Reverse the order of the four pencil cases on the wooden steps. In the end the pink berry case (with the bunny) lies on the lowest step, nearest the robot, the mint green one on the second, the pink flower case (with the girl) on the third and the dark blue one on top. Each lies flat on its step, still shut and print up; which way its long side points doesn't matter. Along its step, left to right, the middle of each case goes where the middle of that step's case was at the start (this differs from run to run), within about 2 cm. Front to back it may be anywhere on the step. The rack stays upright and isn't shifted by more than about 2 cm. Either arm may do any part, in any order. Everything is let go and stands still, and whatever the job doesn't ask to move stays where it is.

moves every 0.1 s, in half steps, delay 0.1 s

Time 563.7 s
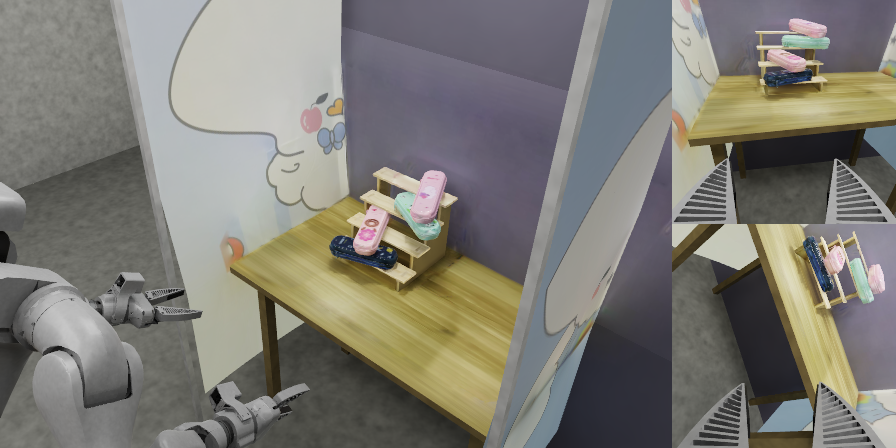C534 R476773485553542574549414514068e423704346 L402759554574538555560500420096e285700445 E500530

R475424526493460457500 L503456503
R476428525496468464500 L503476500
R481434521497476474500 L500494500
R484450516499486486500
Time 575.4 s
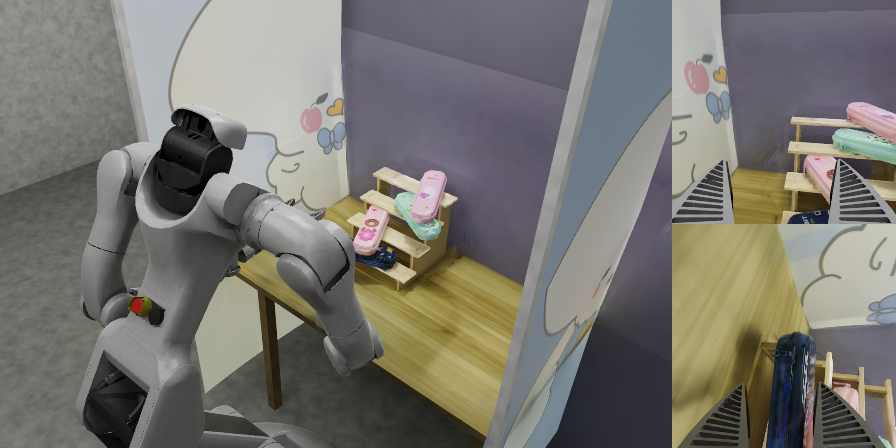C534 R507777622511535593503406535068e497715462 L478732627558509581582498442102e369708498 E500530

hold
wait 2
R503500513500498500500
R504500527
R506500539
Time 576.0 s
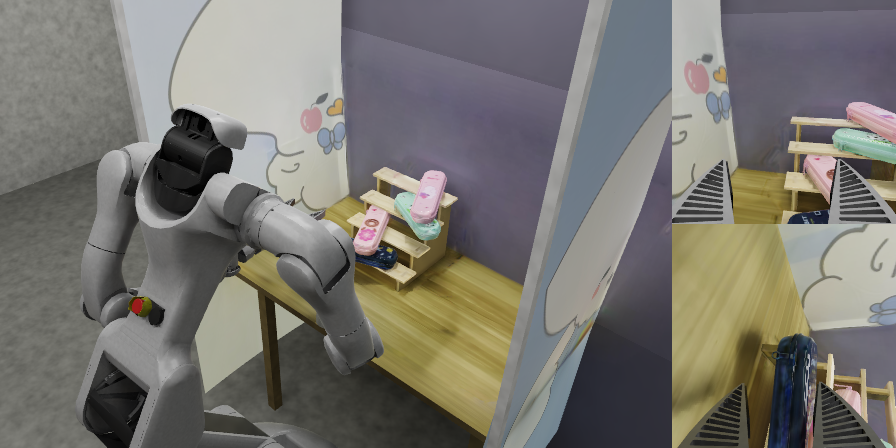C534 R506778622510535593503406535068e497715463 L478732627558509581582498442102e369708498 E500530

R506500545
R505500540
R504498536
R503498523500500500493
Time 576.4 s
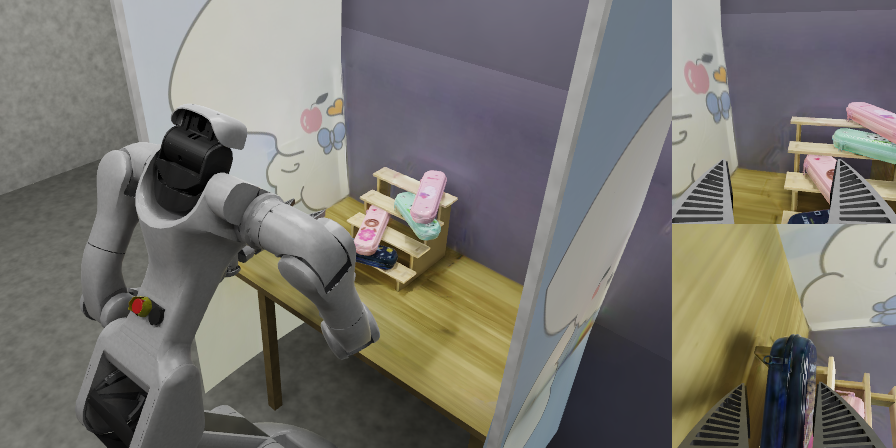C534 R507779630510535593503406535068e495713472 L478732627558509581582498442102e369708498 E500530

R502496512500500500493
R501498504500500500486
R501498502500500500486
R501498502502500499486
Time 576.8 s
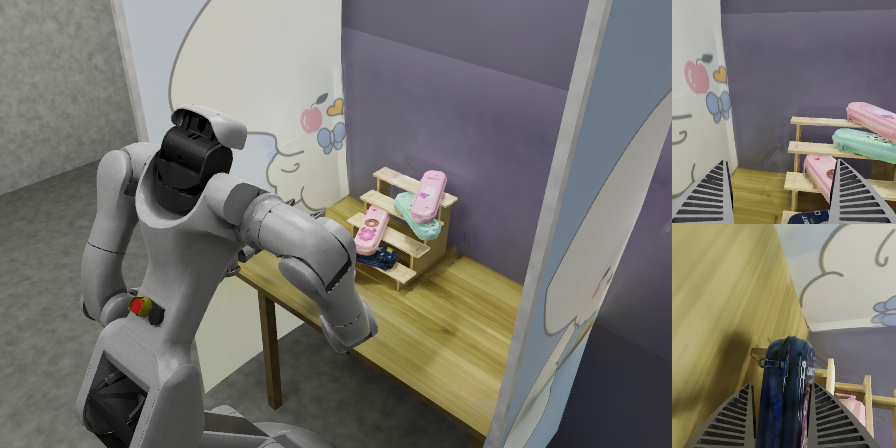C534 R508779633510535593503406535052e495712475 L478732627558509581582498442102e369708498 E500530

R503500500500500500486
R500500500500500500493
R500500500500500500493
R502500499500500500493
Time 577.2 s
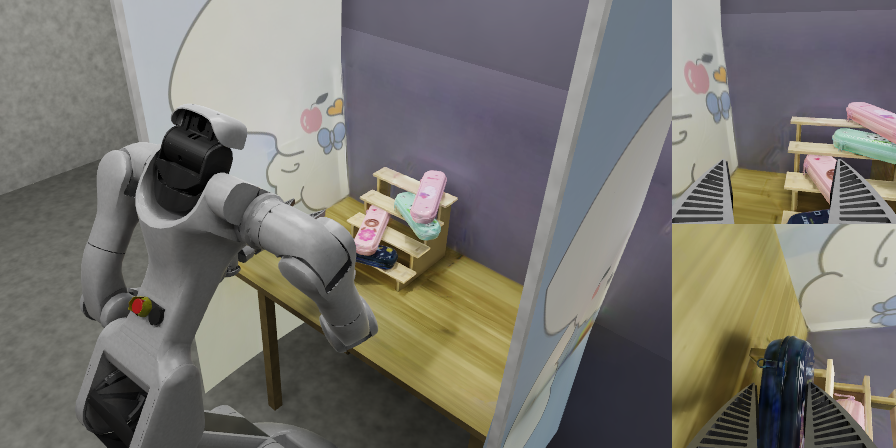C534 R508779633510535593503406535048e495712475 L478732627558509581582498442102e369708498 E500530

hold
R499494498
R499490496
R485494479
R471502462
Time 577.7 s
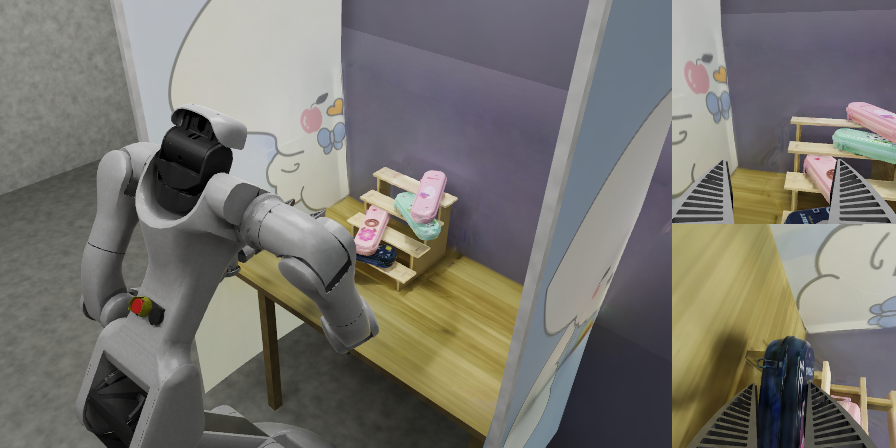C534 R507777633509535593503406534048e495712475 L478732627558509581582498442102e369708498 E500530

R459506451
R457506445
R456508443
R454508444
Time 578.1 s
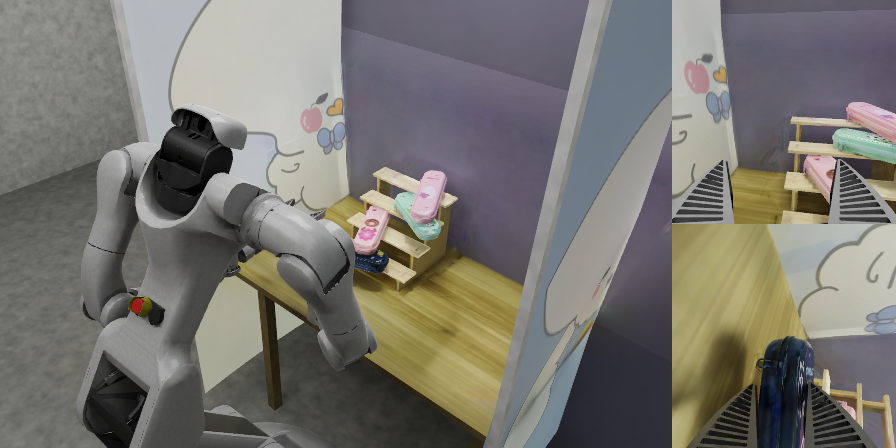C534 R499776624510534593503406534048e493715464 L478732627558509581582498442102e369708498 E500530

R454506444
R456506443
R464486450
R472466456
